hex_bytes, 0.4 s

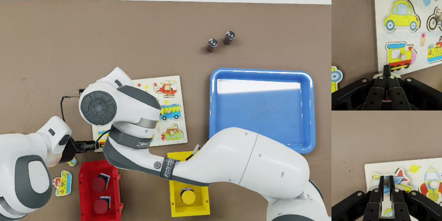R -197 836 177, -21 93 30, 98 21 2, 12. L -217 847 6, 45 89 7, 89 -45 9, 1. Camera 867, 1 99 14, 100 -1 0

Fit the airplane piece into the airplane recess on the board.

7FB7FC80180280280DFFE800800800800800800FE8
